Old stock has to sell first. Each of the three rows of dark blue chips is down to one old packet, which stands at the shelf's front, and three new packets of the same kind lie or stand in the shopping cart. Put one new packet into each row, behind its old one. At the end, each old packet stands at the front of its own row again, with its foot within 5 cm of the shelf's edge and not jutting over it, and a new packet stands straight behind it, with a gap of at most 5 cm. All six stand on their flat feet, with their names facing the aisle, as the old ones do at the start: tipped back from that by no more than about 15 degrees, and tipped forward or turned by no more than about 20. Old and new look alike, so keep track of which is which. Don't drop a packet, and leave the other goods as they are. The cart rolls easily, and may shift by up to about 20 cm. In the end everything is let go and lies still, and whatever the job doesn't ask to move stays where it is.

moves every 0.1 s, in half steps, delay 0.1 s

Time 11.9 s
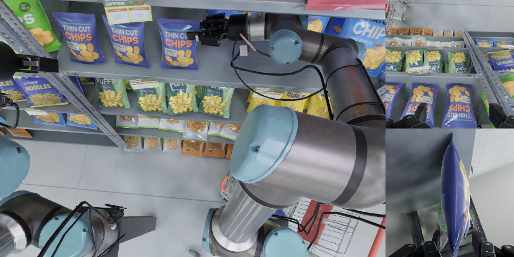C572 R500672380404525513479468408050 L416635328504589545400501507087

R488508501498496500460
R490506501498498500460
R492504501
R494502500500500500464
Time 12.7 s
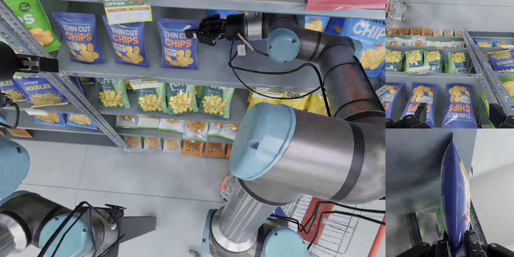C572 R499673380404525512480467408023 L416635328504589545400501507087

R504478500506506504490
R506472500508510503490
R508472499508508503490
R508478501506506502490
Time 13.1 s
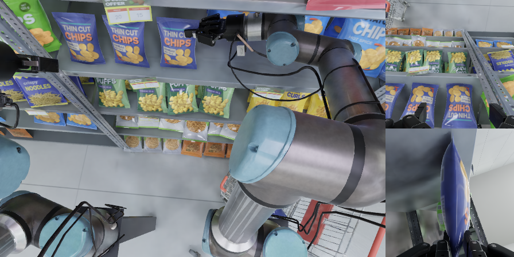C572 R499672380404524514479469407023 L416635328504589545400501507087

R506486500
R504492500
R504494500
R504496502
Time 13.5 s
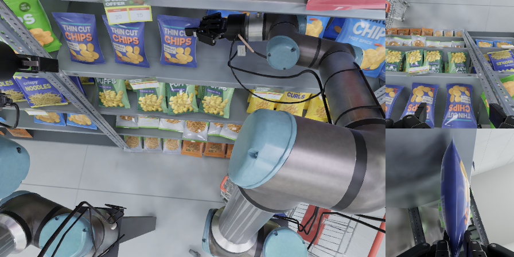C572 R499670380404523516477470407023 L416635328504589545400501507087

R504496502
R502498502
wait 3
R512500501500504500490
R544500505498512500490
R591500508496524500490
R643502504492538501490
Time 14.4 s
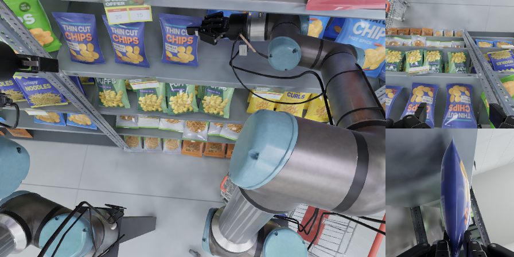C572 R502669380405523518475471408023 L416635328504589545400501507087

R684502499490552501490
R712502489488560501490
R719502476488566503490
R708500465490564503490
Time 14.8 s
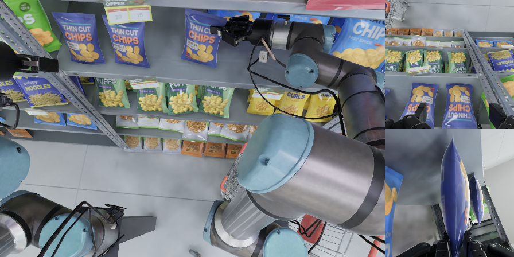C572 R522669381410524536458467415022 L416635328504589545400501507087

R680500461490556503490
R636500464494544502490
R588500474496530502490
R551502482496518502490
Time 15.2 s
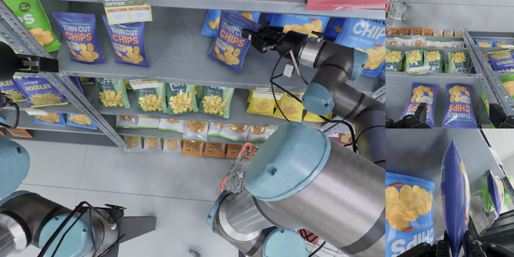C572 R544669377420525555439464429022 L416635328504589545400501507087

R525502490498508502490
R512502493
R504502496
hold
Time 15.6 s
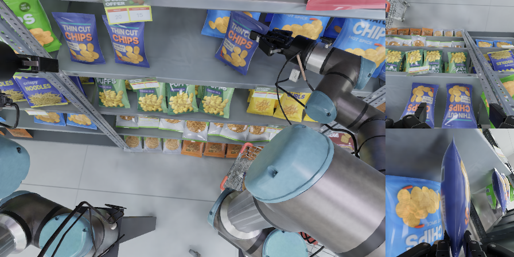C572 R549669376423525559436463433022 L416635328504589545400501507087

hold
hold
R512502501500504498490
R544502501502512498490
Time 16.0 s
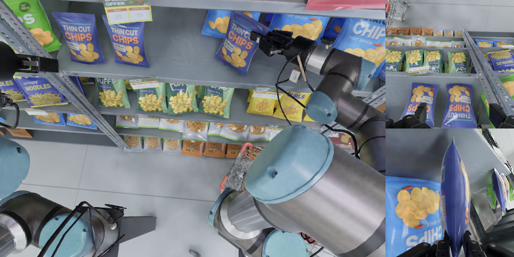C572 R549669375423525559436463433022 L416635328504589545400501507087

R590500500504524496490
R642500494504536494490
R683498485506548494490
R710496471508556493490
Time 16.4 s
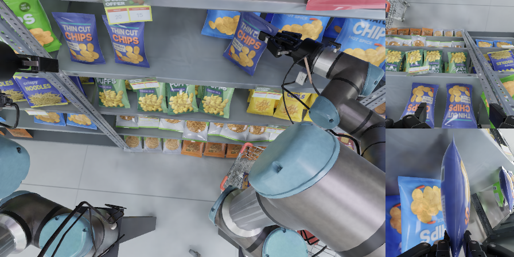C572 R558669375429525566430464438022 L416635328504589545400501507087

R720494458510560493490
R711492447510558493490
R683492445508552493490
R639494454506540496490
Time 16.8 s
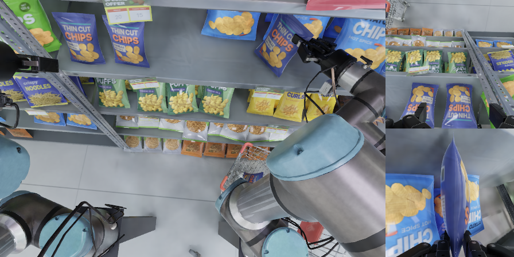C572 R584668371447524581416468455022 L416635328504589545400501507087

R590494468504528496490
R553496480502516498490
R527498490502508498490
R514500495
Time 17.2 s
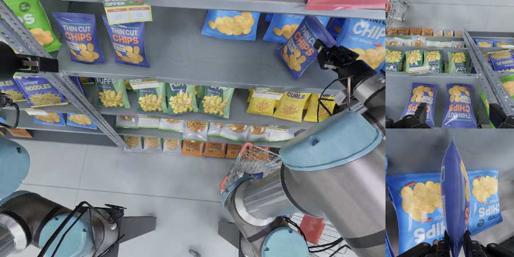C572 R597668366459523588411470466022 L416635328504589545400501507087

R506500498
hold
hold
hold
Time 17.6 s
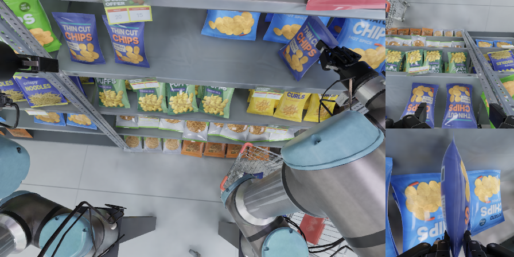C572 R598668366460523589410471467021 L416635328504589545400501507087

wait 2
R500506502
R500512500
R500518500
R498522500
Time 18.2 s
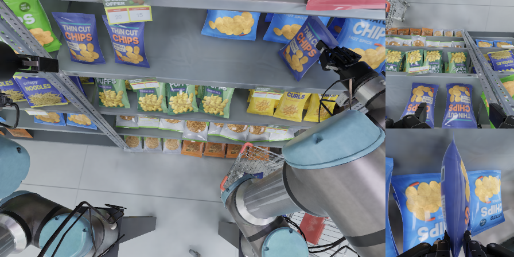C572 R598668366460523589410471467021 L416635328504589545400501507087

R498520500500500500515
R498516500500500500515
R500510500500500500515
R500506500500500500515
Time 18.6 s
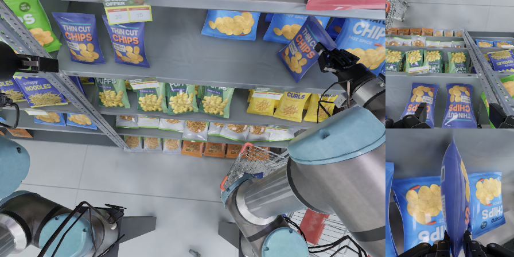C572 R598670366460523589410471467023 L416635328504589545400501507087

R500504500500500500511
hold
R503494492
R507488481500502500500
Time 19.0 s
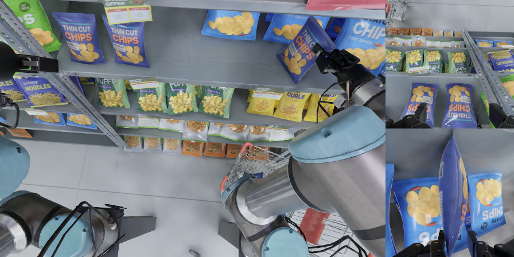C572 R598671366460523589410471467036 L416635328504589545400501507087

R512480473
R514476467
R516474467500504500500
R516474465
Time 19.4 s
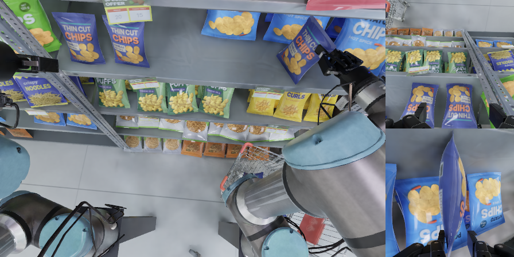C572 R599669363461523589410471468036 L416635328504589545400501507087

R515474463
R517472463500504500500
R517472461
R515472463
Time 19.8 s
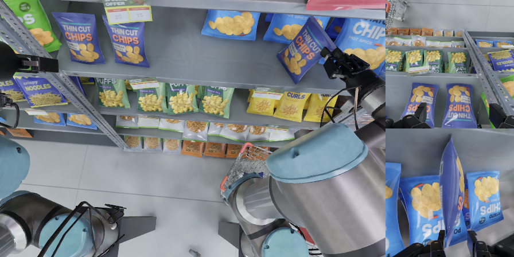C572 R601666359462523590409471469036 L416635328504589545400501507087

R512480473
R507486481
R503490490
R502494496
